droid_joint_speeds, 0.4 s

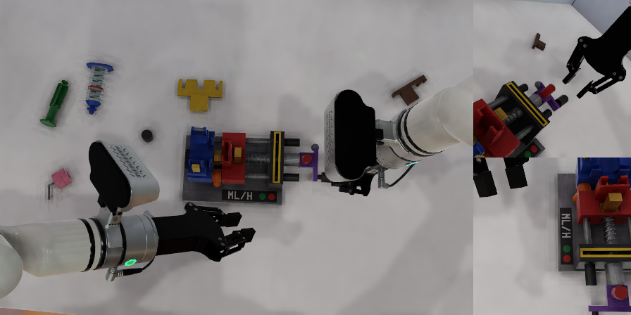R joints 52 88 -129 -67 -99 -70 126, 359 -130 82, 0 26 -96, 100 0 0, 26. L joints -12 -92 128 100 98 38 198, 266 13 124, 20 -77 -61, -67 -56 49, 26. Camera 158 9 917, 25 1 -97, 4 -100 0

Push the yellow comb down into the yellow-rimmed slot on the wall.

[0.00, 0.00, 0.00, -0.01, 0.00, 0.00, 0.01, 0.59, -1.12, 0.09, -0.42, 0.36, 0.94, 1.34, -2.48, 0.44]
